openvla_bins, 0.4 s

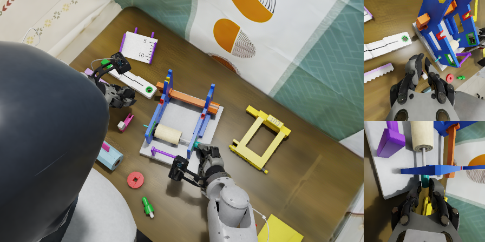R 68 83 1091, -22 -55 81, 28 -83 -49, 18. L -152 -62 1087, 68 15 71, 51 60 -61, 1. Camera 1105, 0 -33 -94

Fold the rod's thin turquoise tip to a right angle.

128 128 128 128 128 128 0 138 156 130 92 117 111 2
